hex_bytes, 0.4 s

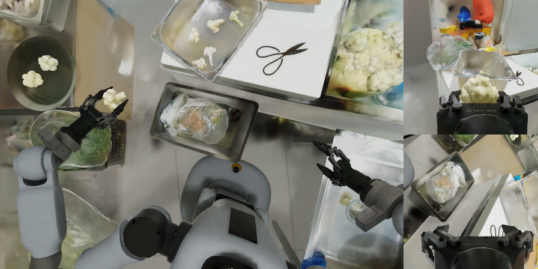R 253 809 -43, -51 72 46, -32 -66 68, 101. L -342 768 138, 60 37 71, 78 -7 -62, 66. Camera 1019, -11 99 2, 99 11 0

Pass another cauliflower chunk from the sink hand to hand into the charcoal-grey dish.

7145D07A58C57838BC0006B86407579627B9781749
